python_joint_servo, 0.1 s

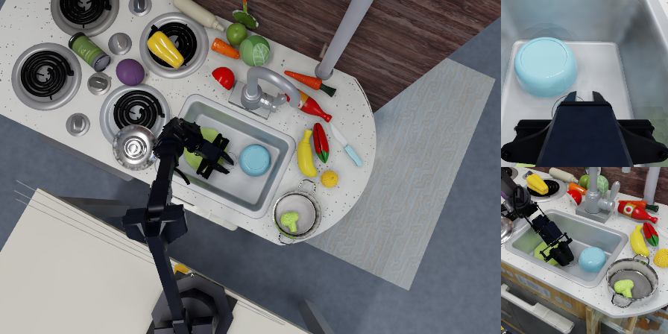R joints 31 47 4 -37 76 142, 306 82 19, -10 -73 -68, -99 5 9, 16. Camera 243 -9 905, 10 4 -99, 43 -90 0
arm.servo_j([0.543, 0.822, 0.063, -0.650, 1.328, 2.486])
arm.gripper.move(0.016)

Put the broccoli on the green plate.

arm.servo_j([0.545, 0.805, 0.059, -0.636, 1.323, 2.475])
